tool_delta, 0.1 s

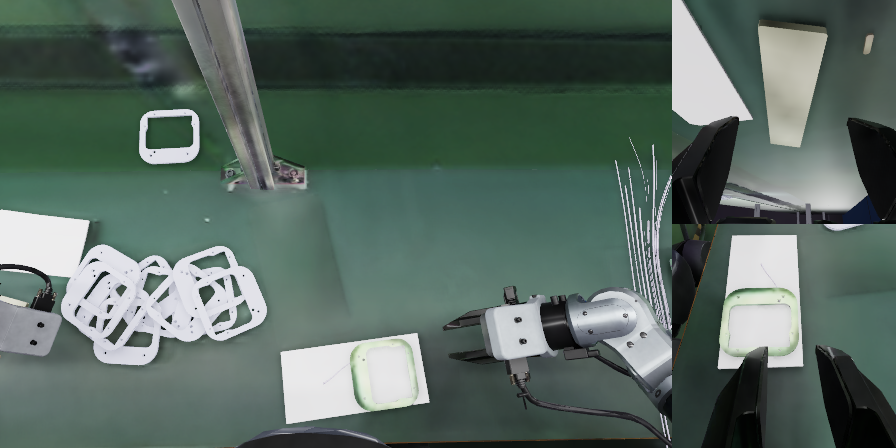R 159 589 19, -77 63 -11, -12 3 99, 25. L -422 629 53, -47 87 12, -25 -1 -97, 63. Camera 700, 3 97 26, 100 -3 0

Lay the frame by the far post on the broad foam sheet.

R500500500500500500501 L498496500502501496501
